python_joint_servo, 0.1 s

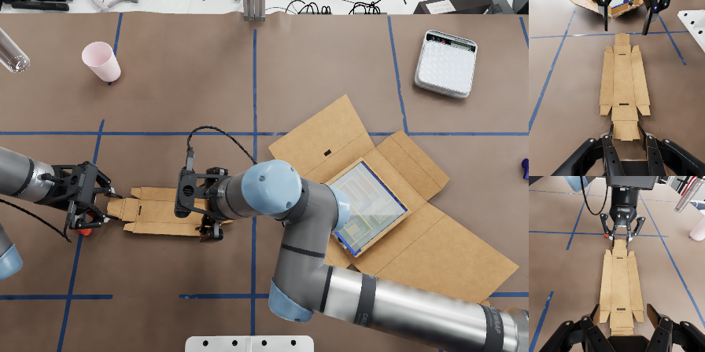R joints 21 -45 78 -49 102 -5, 382 109 67, 12 49 -86, 99 -6 10, 88. L joints -38 -100 -87 -149 -125 18, 398 318 20, -3 -42 -91, -100 6 0, 47. Camera 189 -20 792, 35 -1 -94, -1 -100 1
right.servo_j([0.366, -0.777, 1.354, -0.856, 1.787, -0.088])
right.gripper.move(0.088)
left.servo_j([-0.664, -1.740, -1.520, -2.608, -2.182, 0.320])
left.gripper.move(0.047)

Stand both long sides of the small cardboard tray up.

left.servo_j([-0.678, -1.748, -1.505, -2.613, -2.195, 0.326])
left.gripper.move(0.013)
